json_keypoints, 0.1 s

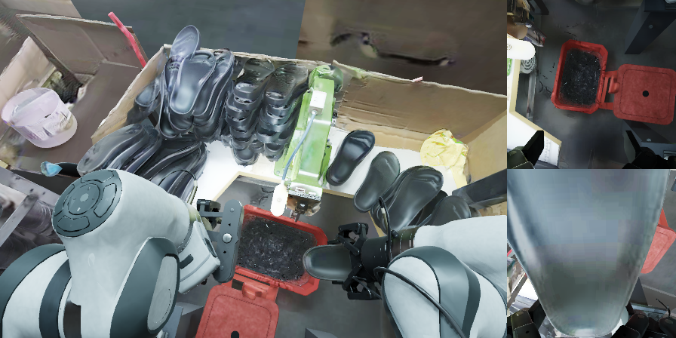R 257 -147 297, -6 43 -90, -98 -19 -3, 80. L 241 112 347, 6 -21 -98, -100 -4 -6, 89. Camera 175 19 923, 40 7 -91, 18 -98 0
{"right": {"points": [263.6, -199.5, 404.6, 305.9, -137.8, 298.2, 207.4, -157.1, 295.3]}, "left": {"points": [233.2, 137.4, 463.7, 186.3, 110.2, 343.6, 295.1, 114.1, 349.7]}}

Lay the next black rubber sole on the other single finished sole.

{"right": {"points": [278.8, -233.7, 397.4, 292.3, -170.9, 291.6, 234.5, -189.2, 290.7]}, "left": {"points": [230.5, 168.1, 474.1, 181.7, 143.2, 354.3, 290.3, 147.1, 358.6]}}
